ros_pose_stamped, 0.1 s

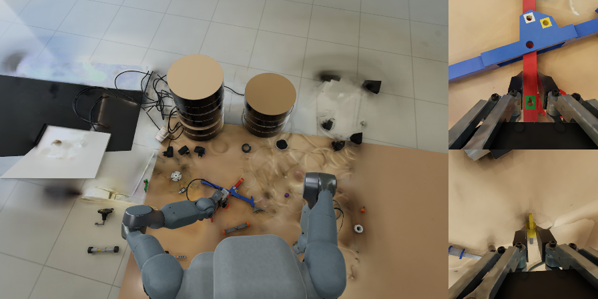R 170 -431 14, 18 -35 -92, 88 48 -1, 13. L 405 30 21, 35 -37 -86, -70 -71 2, 18. Camera 66 52 1517, 40 -2 -92, -5 -100 0
right_pose: {position: {x: 0.1700, y: -0.4313, z: 0.0138}, orientation: {x: 0.498, y: 0.844, z: -0.105, w: 0.171}}
right_gripper: {position: 0.0134}
left_pose: {position: {x: 0.4052, y: 0.0300, z: 0.0209}, orientation: {x: 0.893, y: -0.365, z: 0.240, w: 0.110}}
left_gripper: {position: 0.0179}

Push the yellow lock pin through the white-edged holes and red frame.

right_pose: {position: {x: 0.1726, y: -0.4312, z: 0.0579}, orientation: {x: 0.499, y: 0.843, z: -0.104, w: 0.171}}
right_gripper: {position: 0.0000}
left_pose: {position: {x: 0.4054, y: 0.0300, z: 0.0209}, orientation: {x: 0.893, y: -0.364, z: 0.240, w: 0.110}}
left_gripper: {position: 0.0000}
